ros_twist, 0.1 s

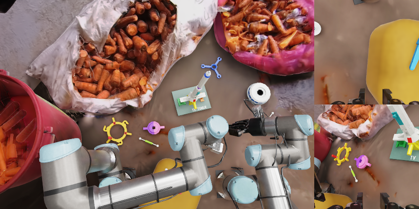R 269 -218 272, 5 73 -68, 46 -62 -63, 28. L 165 -49 249, -25 20 -95, -90 31 31, 28. Camera 139 92 1265, 24 0 -97, 0 -100 0

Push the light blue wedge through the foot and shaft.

right_twist: {linear: {x: 0.003, y: 0.003, z: 0.000}, angular: {x: 0.00, y: -0.02, z: -0.02}}
right_gripper: {position: 0.028}
left_twist: {linear: {x: -0.225, y: -0.028, z: 0.015}, angular: {x: 0.29, y: -0.88, z: -0.85}}
left_gripper: {position: 0.028}
